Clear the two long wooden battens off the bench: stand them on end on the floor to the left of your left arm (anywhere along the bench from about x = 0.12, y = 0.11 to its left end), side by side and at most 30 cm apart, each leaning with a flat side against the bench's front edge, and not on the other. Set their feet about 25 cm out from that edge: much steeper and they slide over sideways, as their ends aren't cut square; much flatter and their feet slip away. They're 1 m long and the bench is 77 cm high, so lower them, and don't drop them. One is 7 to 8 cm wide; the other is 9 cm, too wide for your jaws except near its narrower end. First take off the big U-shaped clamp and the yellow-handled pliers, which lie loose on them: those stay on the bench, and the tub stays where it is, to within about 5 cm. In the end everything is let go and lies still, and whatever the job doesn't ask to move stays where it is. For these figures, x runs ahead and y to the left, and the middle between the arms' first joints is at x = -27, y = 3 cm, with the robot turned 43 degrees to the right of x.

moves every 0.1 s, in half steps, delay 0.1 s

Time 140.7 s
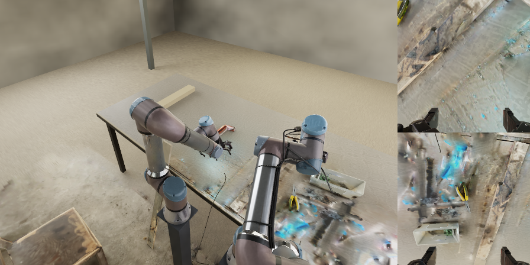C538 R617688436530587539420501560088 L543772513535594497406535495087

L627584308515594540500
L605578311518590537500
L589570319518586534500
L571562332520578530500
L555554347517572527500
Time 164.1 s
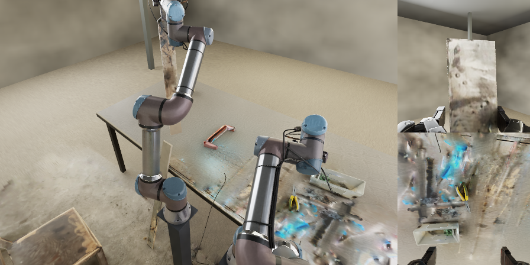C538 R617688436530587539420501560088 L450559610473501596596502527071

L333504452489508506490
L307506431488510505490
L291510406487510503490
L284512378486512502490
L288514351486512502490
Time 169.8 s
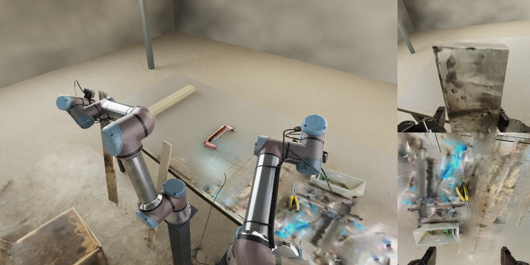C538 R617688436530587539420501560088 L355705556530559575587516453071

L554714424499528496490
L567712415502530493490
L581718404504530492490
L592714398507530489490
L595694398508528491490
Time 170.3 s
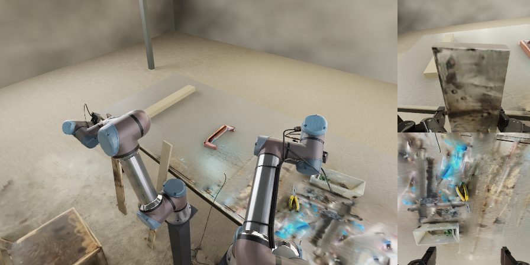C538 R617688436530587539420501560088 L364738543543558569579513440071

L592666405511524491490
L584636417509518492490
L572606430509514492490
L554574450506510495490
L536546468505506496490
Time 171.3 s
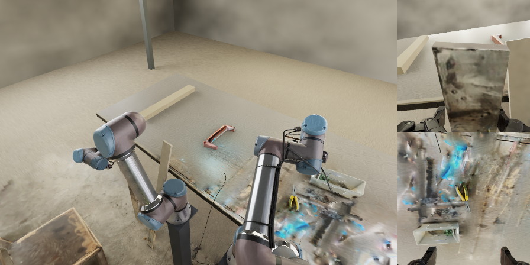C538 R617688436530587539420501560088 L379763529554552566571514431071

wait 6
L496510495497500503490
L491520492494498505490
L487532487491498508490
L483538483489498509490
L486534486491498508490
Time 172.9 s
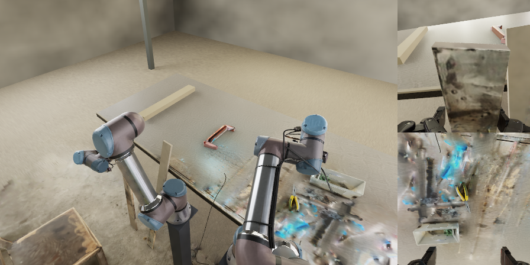C538 R617688436530587539420501560088 L377769526551557565572513432071

L506512508498500501490
L516512516497500503490
L525512524495500504490
L530512530494502505490
L534514532494502505490
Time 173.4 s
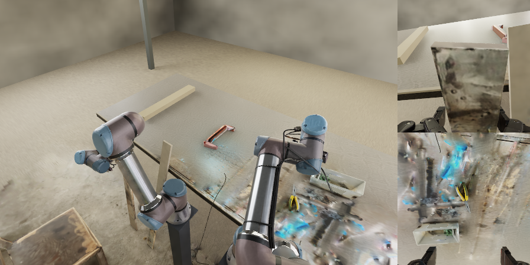C538 R617688436530587539420501560088 L378770528551557565572514432071

L534514532492500506490
L535514533491500505490
L529512525493500504490
L529514525493500504490
L529514525493500504490
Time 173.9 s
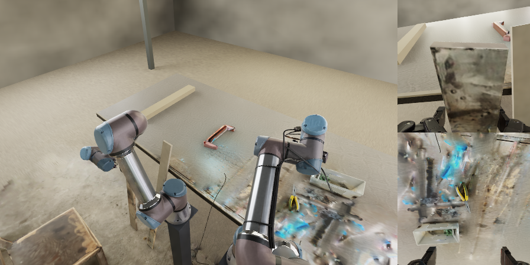C538 R617688436530587539420501560088 L383771534549560563571514431071

L531514528493500504490
L533516530493500504490
L536516530493500504490
L536516530493500504490
L536516530493500504490
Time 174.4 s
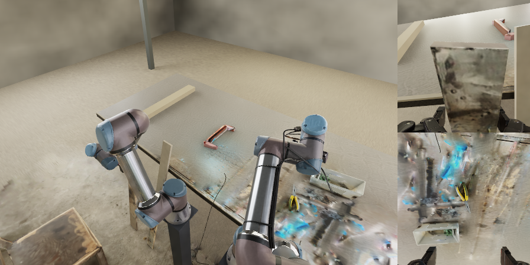C538 R617688436530587539420501560088 L388771539548562562571514431071

L529514525493500504490
L529516525493500504490
L529516525494500505490
L530516527494500505490
L533518530494500505490
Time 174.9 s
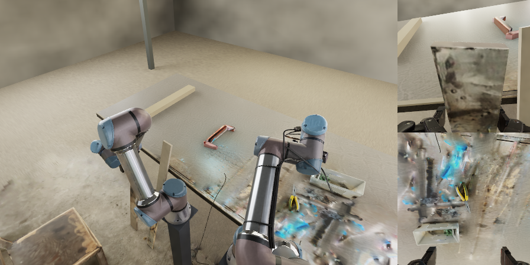C538 R617688436530587539420501560088 L392772543547564561570514430071

L533518530492500506490
L533518533491500505490
L533518533491498505490
L527516527493498504490
L527516527493498504490
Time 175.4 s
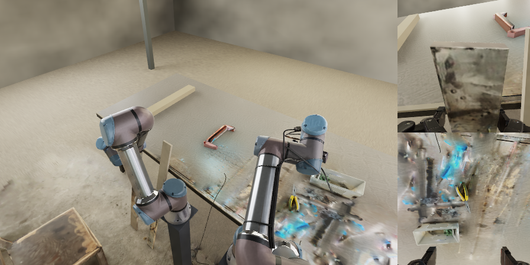C538 R617688436530587539420501560088 L397774548545567559570514430071

L529518525494500502490
L530518527493500504490
L533520530494500505490
L533520530494500505490
L534520532494500505490
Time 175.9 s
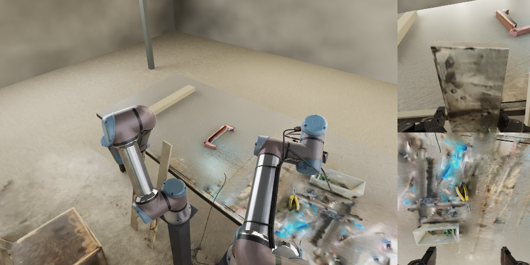C538 R617688436530587539420501560088 L402775553544569557570514430071

L531520531494500505490
L526518525493498504490
L526518525493498504490
L526520525493498504490
L529520528493500504490
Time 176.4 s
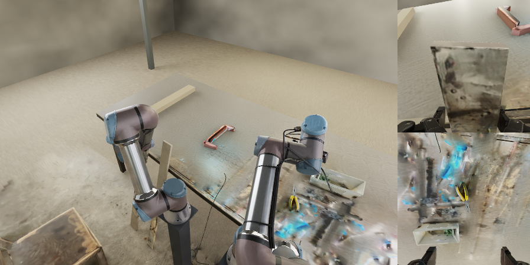C538 R617688436530587539420501560088 L406776557543571556570514430071

L530522530493500504490
L531522531494500505490
L530522530494500505490
L529520528494498505490
L525520526494498505490
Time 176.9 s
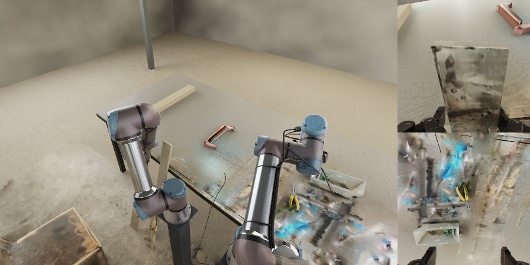C538 R617688436530587539420501560088 L411778562542573554569513429071

L518516519495498504490
L513514513
L509512508
L506510508
L506510508496500501490
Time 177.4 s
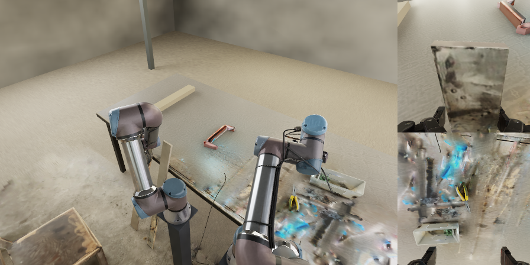C538 R617688436530587539420501560088 L414780565541574554569513429071

L506510508
L506510508
L505508503496500501517
L504508502497500503517
L503506500497500503517
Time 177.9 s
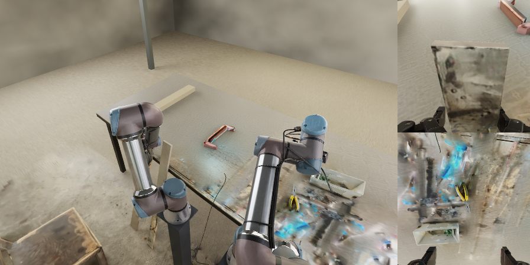C538 R617688436530587539420501560088 L414780566540575553569513429071

L500500500500500500517
L500500500500500500516
hold
hold
hold
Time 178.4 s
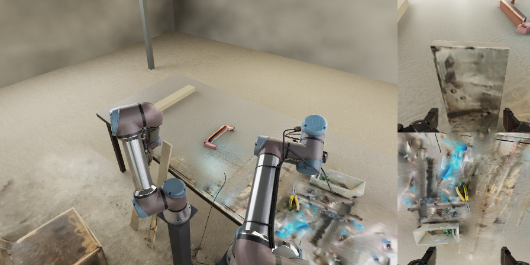C538 R617688436530587539420501560088 L414780566540575553569513429087

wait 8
L495492494
L491482486
L486474480
L484466477
L484466477
L487474482
L493482488
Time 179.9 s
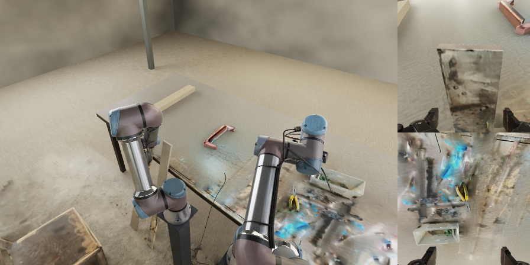C538 R617688436530587539420501560088 L412777564540575553569513429087

L496490493
L499494496
hold
hold
hold
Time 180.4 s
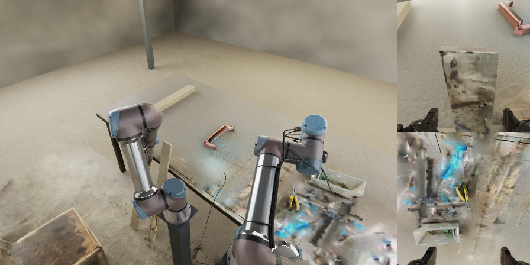C538 R617688436530587539420501560088 L411775562540575553569513429087

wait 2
L496488498
L484454487
L469410472
L456370453
L454352442
L463368443
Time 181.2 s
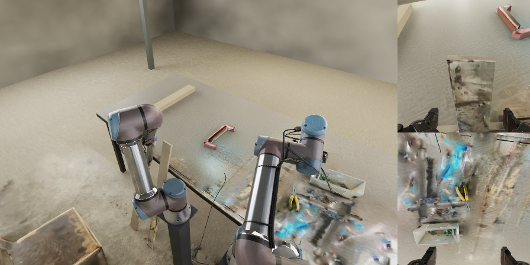C538 R617688436530587539420501560088 L409766559540575553569513429087

L474404456
L485440473
L493466485
L495482494
L497490497
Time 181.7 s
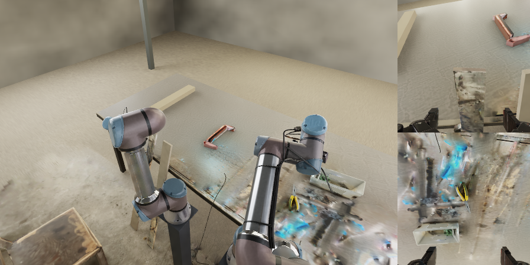C538 R617688436530587539420501560088 L405753553540575553569513429087

L497494500
hold
hold
hold
hold
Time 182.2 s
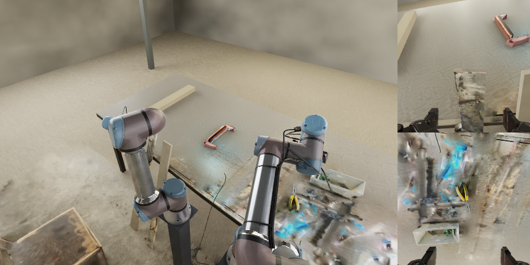C538 R617688436530587539420501560088 L405752553540575553569513429087

hold
hold
hold
hold
hold
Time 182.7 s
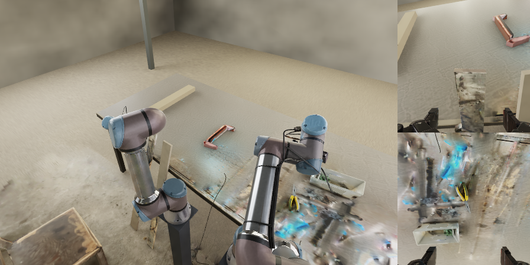C538 R617688436530587539420501560088 L404752553540575553569513429087

hold
hold
hold
hold
hold
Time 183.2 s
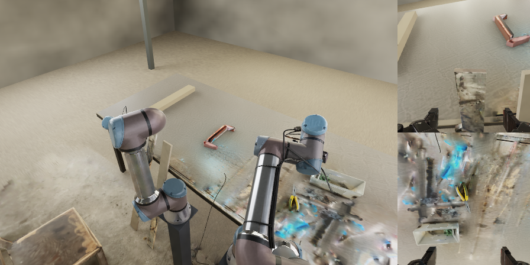C538 R617688436530587539420501560088 L404752553540575553569513429087

done
